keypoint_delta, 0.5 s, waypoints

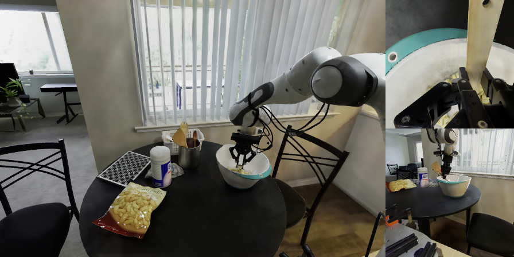R 249 566 779, -10 97 -24, -95 -2 32, 21. Camera 736, 1 42 91, 100 -2 0

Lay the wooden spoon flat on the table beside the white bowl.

R458425477522505588547508574
